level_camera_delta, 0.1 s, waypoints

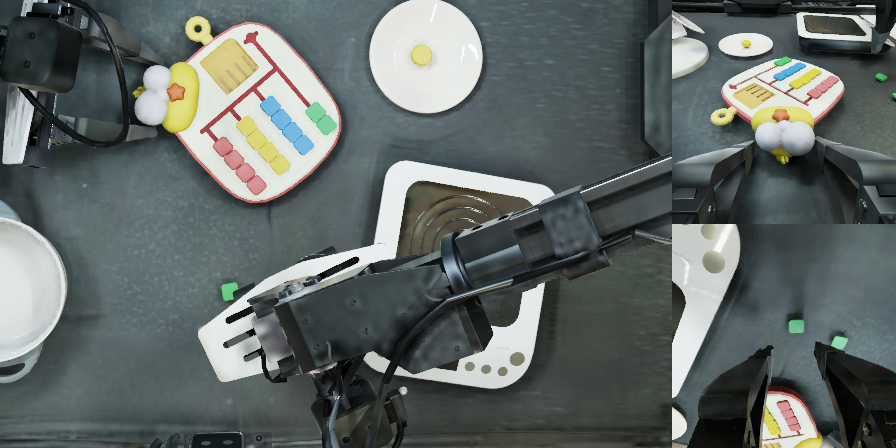R 59 838 -57, 0 100 1, -91 1 -41, 30. L -60 866 104, 88 46 -14, -14 -5 -99, 50. Camera 884, 11 99 0, 99 -11 0

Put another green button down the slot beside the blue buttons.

R498516494500499501501 L500500499500500500464
